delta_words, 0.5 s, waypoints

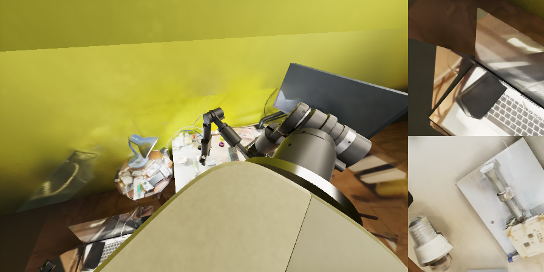R 14 784 536, -1 100 -6, 36 6 93, 73. L -674 778 -7, -56 68 48, 66 0 75, 78. Base. Head -49 46. Camera 876, 0 72 70, 100 0 0

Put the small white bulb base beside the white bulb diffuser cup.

R right 54 up 2 near 87 tipnear 3 ccw 30 tipright 1 open 1 L right 0 tipaway 0 B500500500
